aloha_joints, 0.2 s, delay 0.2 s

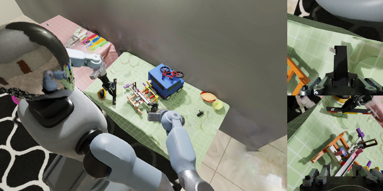R joints -15 24 -41 115 -7 7 -33, 393 -64 181, 24 69 -68, 63 42 65, 39. L joints 12 -20 50 -95 28 -42 34, 355 230 58, -2 -52 -86, -39 79 -47, 27. Camera -15 -393 1122, 41 36 -84, 67 -75 0
[0.206, -0.353, 0.870, -1.664, 0.484, -0.725, 0.587, 0.26, -0.258, 0.412, -0.710, 2.013, -0.129, 0.128, -0.584, 0.38]

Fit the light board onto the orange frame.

[0.194, -0.376, 0.858, -1.717, 0.794, -0.812, 0.427, 0.00, -0.310, 0.409, -0.697, 2.047, -0.418, 0.240, -0.489, 0.39]
